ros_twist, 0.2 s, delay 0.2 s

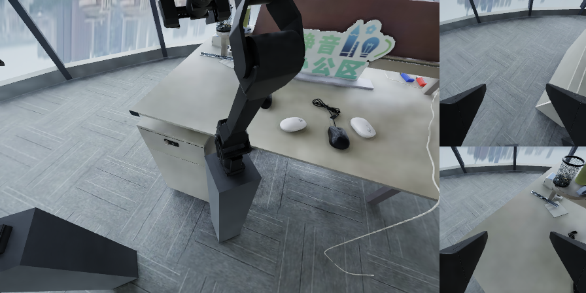R 350 -316 292, 77 -2 -64, -1 -100 2, 86. L 384 261 247, 73 -7 -68, -9 -100 0, 86. Camera -266 -167 471, 58 -23 -78, -36 -93 0

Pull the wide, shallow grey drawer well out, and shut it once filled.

right_twist: {linear: {x: 0.000, y: 0.000, z: 0.000}, angular: {x: 0.00, y: 0.00, z: 0.00}}
right_gripper: {position: 0.086}
left_twist: {linear: {x: 0.044, y: -0.328, z: -0.257}, angular: {x: 0.01, y: 0.05, z: -0.51}}
left_gripper: {position: 0.086}
